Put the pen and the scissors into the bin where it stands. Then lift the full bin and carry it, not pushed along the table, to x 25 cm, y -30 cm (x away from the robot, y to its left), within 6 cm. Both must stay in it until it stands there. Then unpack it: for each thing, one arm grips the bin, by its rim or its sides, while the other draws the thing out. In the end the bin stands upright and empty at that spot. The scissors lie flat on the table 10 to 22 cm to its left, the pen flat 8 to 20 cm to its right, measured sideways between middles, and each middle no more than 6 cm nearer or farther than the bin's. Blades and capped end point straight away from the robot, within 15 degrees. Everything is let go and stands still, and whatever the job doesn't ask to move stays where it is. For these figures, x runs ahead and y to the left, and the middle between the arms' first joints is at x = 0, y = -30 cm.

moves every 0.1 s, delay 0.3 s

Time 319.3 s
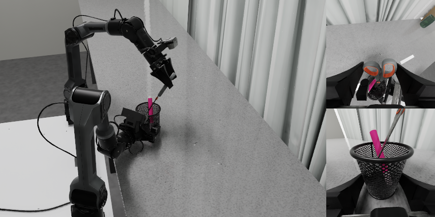C534 R487697518548522585587500450083 L509647518561572468479476405077

R500502499 L502486501
R500502499 L502493499
R500502500 L502498498
R500502500 L502498498
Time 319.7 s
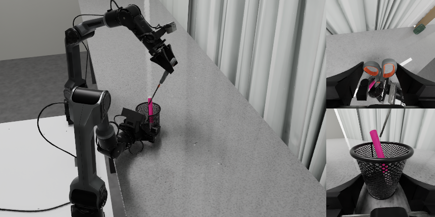C534 R487697518548522585587500450083 L509638520564569467478475406077

R500502499 L502498498
R500502499 L502498498
R500502499 L502498498
R500502499 L501498499
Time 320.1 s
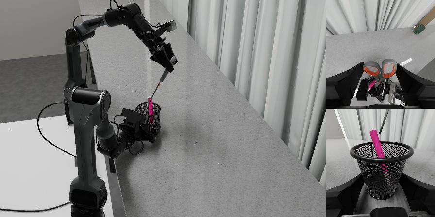C534 R487697518548522585587500450083 L509638520564569467478476406077

R500502499
R500502499
R500502499
R500502499
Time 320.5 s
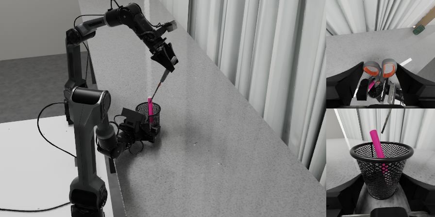C534 R487697518548522585587500450083 L510638519564569467478475406077

R500502499 L496497498501503499490
R500502499 L492494497502505498490
R500502499 L484487494505510495490
R500502499 L477480492508514493490
R500502499 L474475490509518490490
R500502499 L474474490510519488490
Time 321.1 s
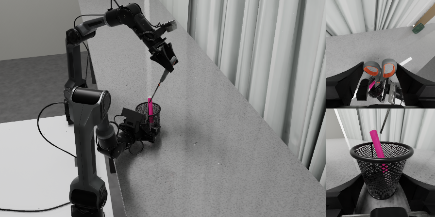C534 R487697518548522585587500450083 L508637518563569466472479406077

R500502499 L478482491511519488490
R500502499 L482490492513518489490
R500502499 L485500494515518491490
R500502499 L486510495516518493490
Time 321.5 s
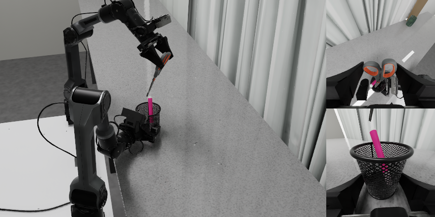C534 R487697518548522585587500450083 L501631515563567461453492412077

R500502500 L488519497518517495490
R500502499 L488523498518517496490
R500502499 L488526500518517497490
R500502499 L487528502518517497490
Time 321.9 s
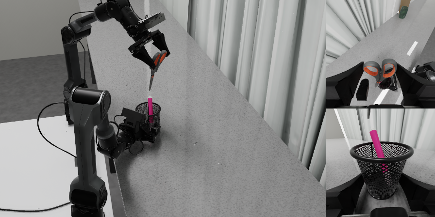C534 R487697518548522585587500450083 L497634514561569460435514425077

R500502499 L485528503518518497490
R500502499 L484528502518518497490
R500502499 L483526502517518497490
R500502499 L482525503517518497490
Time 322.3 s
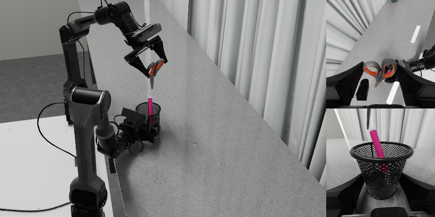C534 R487697518548522585587500450083 L494641515556574463424527441077

R500502499 L482525505516519497490
R500502499 L481525506516519497490
R500502499 L481526507516519497490
R500502499 L480526507516519497490
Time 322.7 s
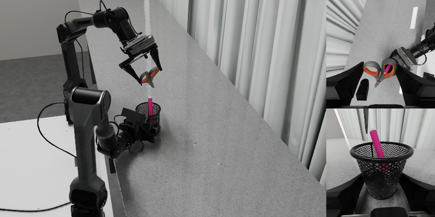C534 R487697518548522585587500450083 L488649517550579466415539465077

R500502499 L481528509517519498490
R500502499 L482529511517519498490
R500502499 L483531513518519499490
R500502499 L483532515518519500490
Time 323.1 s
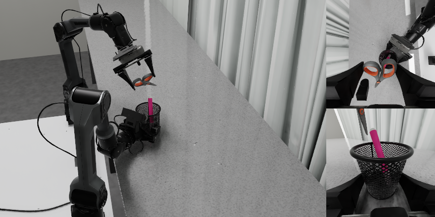C534 R487697518548522585587500450083 L482656520546583469411545491077

R500502499 L483533516518519500490
R500502499 L482534518518519501490
R500502499 L482534519519519501490
R500502499 L482534520519519502490
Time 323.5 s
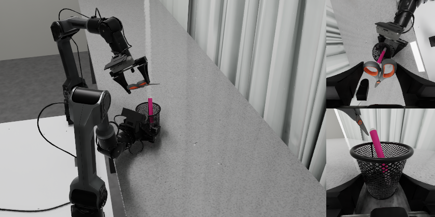C534 R487697518548522585587500450083 L477664525542587474414547519077

R500502499 L483534520519519502490
R500502499 L483534521519519502490
R500502499 L484534521519519502490
R500502499 L484534522518519502490
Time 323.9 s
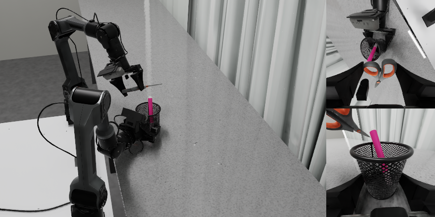C534 R487697518548522585587500450083 L471672530538591481421542545077

R500502499 L485533522518520502490
R500502499 L485532523519520502490
R500502499 L486532524520520503490
R500502499 L485532526520520503490
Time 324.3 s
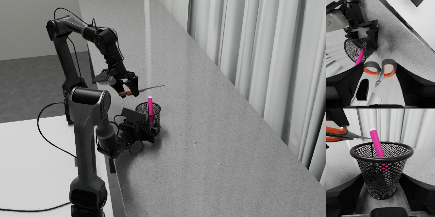C534 R487697518548522585587500450083 L467679536536592487434535567077

R500502499 L485532527521520504490
R500502499 L485531528521519504490
R500502499 L486530528521518505490
R500502499 L486529528520517505490
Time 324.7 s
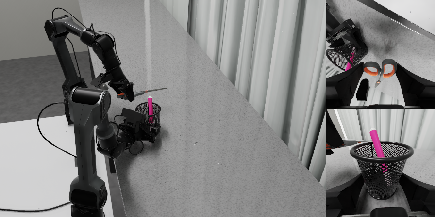C534 R487697518548522585587500450083 L464685542536593494452524585077

R500502499 L489532524517513505490
R500502499 L490533520515509505490
R500502499 L492529516512505505490
R500502499 L493527513510502505490
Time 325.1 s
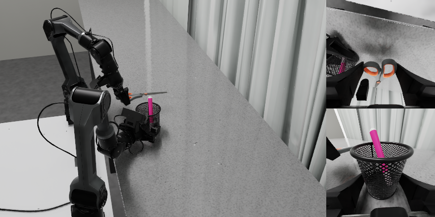C534 R487697518548522585587500450083 L462691548535594501470511595077

R500502499 L493526512508500506490
R500502499 L493526512508500506490
R500502499 L493526512508499506490
R500502499 L493526512509499506490
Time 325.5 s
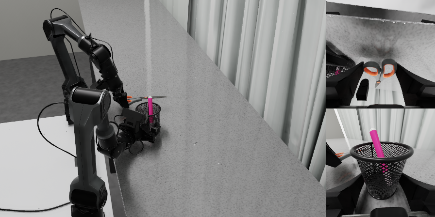C534 R487697518548522585587500450083 L462696549536593501475508596077

R500502499 L493522513509498506490
R500502499 L492522513509498507490
R500502499 L492523513508498507490
R500502499 L492523513508498507490
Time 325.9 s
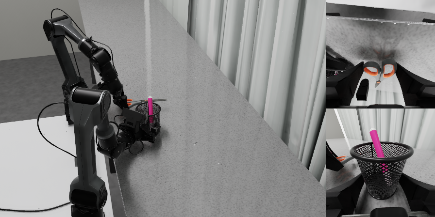C534 R487697518548522585587500450083 L462699549537593501476508597077

R500502499 L492521513508498506490
R500502499 L491518513508498506490
R500502499 L491517514509498506490
R500502499 L491516513509498507490
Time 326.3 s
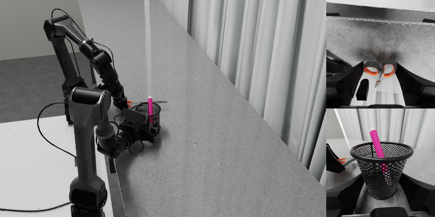C534 R487697518548522585587500450083 L462701549536593501476509597077

R500502499 L491515513509498507490
R500502499 L492512512507498506490
R500502499 L494508509505499504490
R500502499 L496504506503499502490
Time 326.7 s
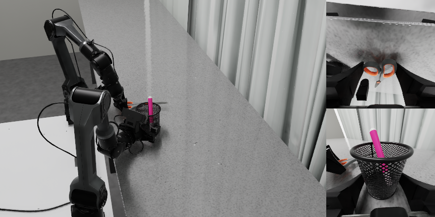C534 R487697518548522585587500450083 L461703550534594504475505597077

R500502499 L498502504
R500502499 L498502502
R500502499 L498502501
R500502499 L498501501
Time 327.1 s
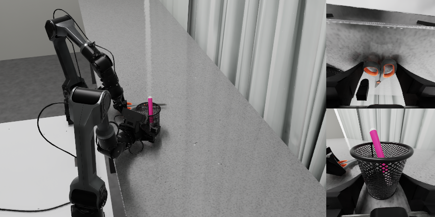C534 R487697518548522585587500450083 L460704552533594507474502597077

R500502499 L498501501
R500502499 L499501501
R500502499 L499501501
R500502499
R500502499
R500502499
R500502500
R500502499
R500502499500500500518 L499501501500500501525
R500502499500500500518 L499501501500500501525
R500502499500500500515 L499501500500500501520
R501492501503500499500
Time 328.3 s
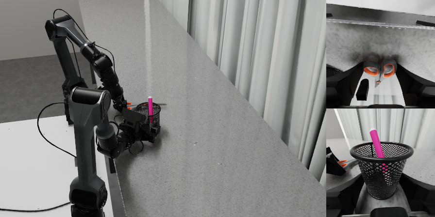C534 R487697518548522585587500450084 L460704552533594507474502597079

R502488503504500498500
R502488502504500498500
R502489502504500498500
R502489502504500498500
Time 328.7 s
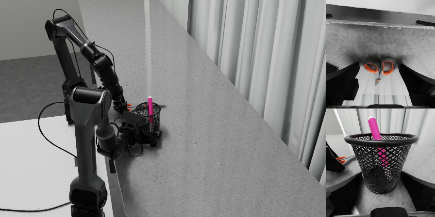C534 R486701517548527584587500450099 L460704552532594507475501597099

R501491502503500498500
R497493497501499500500 L498487499499500499500
R493494492 L497474498498500498500
R487495481496500502500 L498460497496499495500
R482498471492500503500 L503448493493500491500
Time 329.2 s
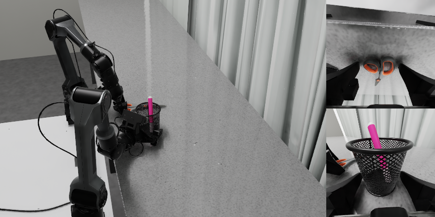C534 R487697517549523584587500450099 L459704553531595508474500596099

R485503474491500503500 L504456494493500491500
R487500472491500504495 L513467493491496488500
R486494470490499504495 L522476491489492485500
R486484475491497503480 L529481490486489482500
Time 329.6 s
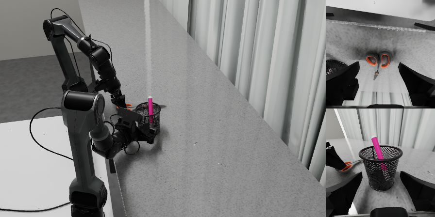C534 R483692510548525584586501450098 L458694552533594506470504595099

R486479482491494503482 L535482490484488480500
R488486490492494502491 L530484491486491483500
R492482503493492499482 L527484492487492484500
R496477512494492496482 L526483492486492483500
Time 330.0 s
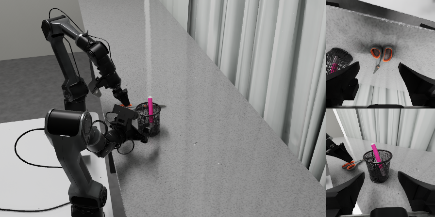C534 R480684503547528584587502450078 L463692551542591502461516591099

R497476516494491495491 L525482492486493483500
R501480521491490494482 L527480491484492482500
R505485524487490494482 L528477490481491480500
R501494511482489498481 L528475490478490479500
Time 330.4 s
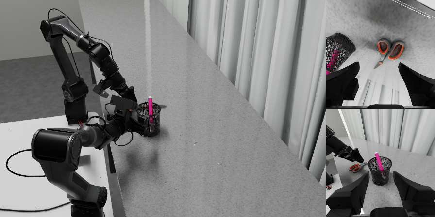C534 R479672504542528586590498456056 L469692551551586499452530582099

R496505497478489502489 L527473489477490479500
R489513482474490505495 L525471488475492479500
R485513474473491506500 L522471488474493480500
R495512485472494507500 L519470487473494481500
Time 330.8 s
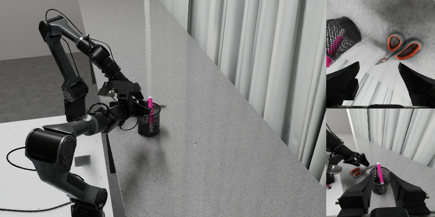C534 R481666507536535586593491464034 L474691551562579494446547570099

R505511498472496507500 L516470486473495482500
R513511518474498508500 L513471485473496483500
R517516530474498508500 L510472484473498484500
R515519529478499507500 L507473483477500486500
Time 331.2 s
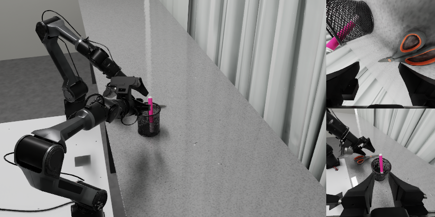C534 R480664503528558576596485476034 L478690551573567487445569547099

R507519525477499508500 L505473481475501488500
R501517522475499508500 L503473480473501489500
R498516514472499509500 L500473479470502490500
R496518506470499508500 L498472477468502490500
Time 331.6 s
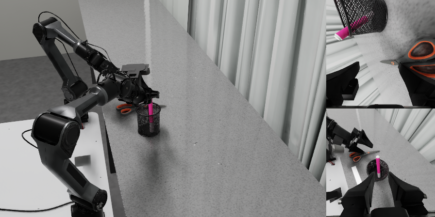C534 R485665512526572565596484479034 L479689550578559481448579531099

R497526503472499508500 L498471475467503492500
R498533503474500507500 L498470474467503493500
R499534501479500506500 L498470473466504495500
R498532499484500505500 L497470473467505496500
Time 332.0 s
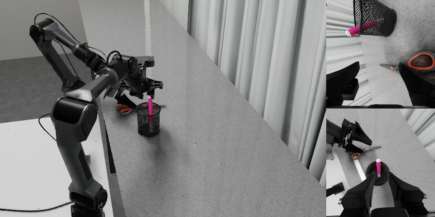C534 R486666518522586546597484484034 L478690548580552470448585508099

R496522495489500504500 L497471471467507499500
R494515493491500503500 L497474471468507502500
R494510492492500503500 L498478471469508505500
R494509491493500503500 L498481472470508507500
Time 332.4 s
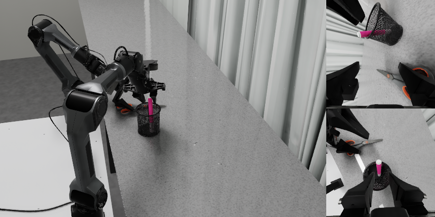C534 R488674521519592535598485486034 L477688544580543457445581479099

R494510491493500503500 L499484473471508509500
R493510490493500503500 L499485474472508510500
R494509491493500503500 L501486475472508511500
R496507493495500502500 L502485476473507512500
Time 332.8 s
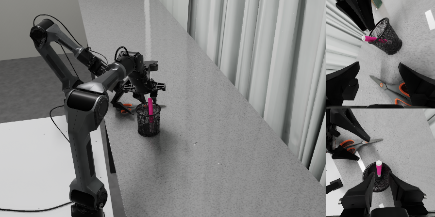C534 R488674521519592534598484486034 L476689539574541447436568463099

R498505496497500501500 L505484478473507512500
R499502498 L506482479474506512500
L507482481474506512500
L507482482475506512500
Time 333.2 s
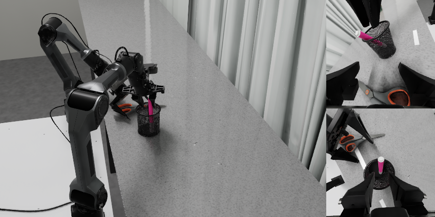C534 R487676519517594529598486487034 L476695535563544436423541452099

L509482482475506511500
L510480481476506509500
L509477483480505504500
L509473483483505499500
